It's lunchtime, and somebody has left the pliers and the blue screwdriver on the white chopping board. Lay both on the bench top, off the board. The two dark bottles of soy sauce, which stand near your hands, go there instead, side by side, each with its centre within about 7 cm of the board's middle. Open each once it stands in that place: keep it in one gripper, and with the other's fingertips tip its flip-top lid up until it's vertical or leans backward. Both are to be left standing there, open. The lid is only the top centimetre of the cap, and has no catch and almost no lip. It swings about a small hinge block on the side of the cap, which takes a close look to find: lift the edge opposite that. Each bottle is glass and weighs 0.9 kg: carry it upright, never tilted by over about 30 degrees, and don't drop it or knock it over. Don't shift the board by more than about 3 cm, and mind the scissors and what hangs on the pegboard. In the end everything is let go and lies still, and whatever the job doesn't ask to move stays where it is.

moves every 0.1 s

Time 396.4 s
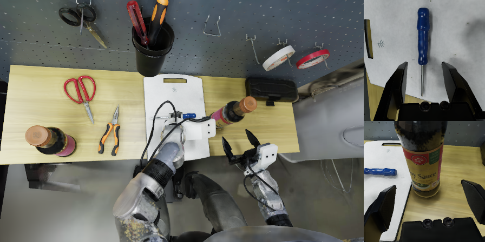C571 R581653276471535589595502531083e593611198 L537662287525587543512542410043e504608230

L501498501
hold
hold
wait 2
L502510504500500500494
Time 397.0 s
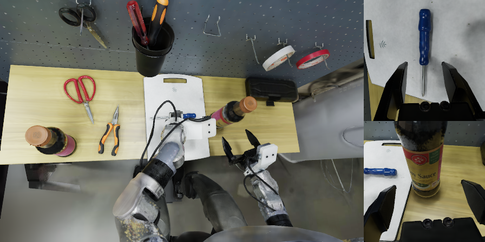C571 R581654276471535589595502531083e593611198 L538662288525586544512542410042e505608231

L504520509500501500494
L504524509500501500491
L501524506499500500494
L500519504498499500495
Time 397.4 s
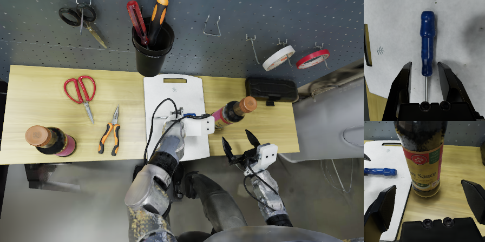C571 R581654276471535589595502531083e593611198 L539669291525586545511543410032e510607235

L500514503
L499510501
L499508500
L500506501500500500482
